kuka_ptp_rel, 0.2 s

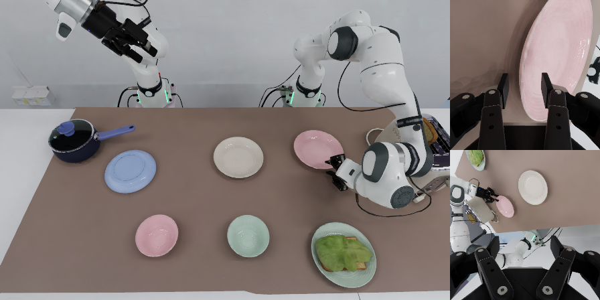R joints -4 -17 0 -101 40 81 29, 432 -241 460, -6 65 -76, -45 -69 -56, 78. L joints 1 41 -5 -79 -6 75 76, 515 380 27, -71 -16 -69, -67 -17 72, 40. Camera 1054 -38 886, -59 1 -81, 1 100 1

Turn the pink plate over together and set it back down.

R: GRIP(78.0)
L: PTP_REL {A1 0.25, A2 -0.96, A3 -0.11, A4 -1.73, A5 -0.44, A6 0.66, A7 0.20}
